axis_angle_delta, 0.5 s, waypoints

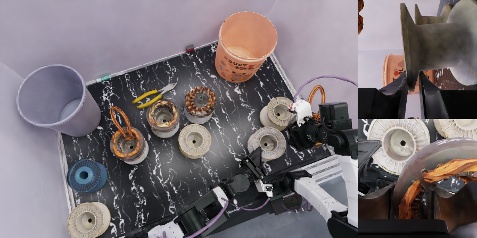R 165 -314 227, 41 14 -90, 28 -96 -2, 35. L 167 -221 101, 31 -95 -5, -1 4 -100, 15. Camera 122 145 1045, 29 -11 -95, -33 -94 0

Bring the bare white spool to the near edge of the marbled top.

right rotation: 0.89 -0.19 0.42 0.1; gripper: 0.0
left position: -0.4 -0.6 -1.8; rotation: -0.66 -0.34 -0.67 1.7; gripper: 4.8
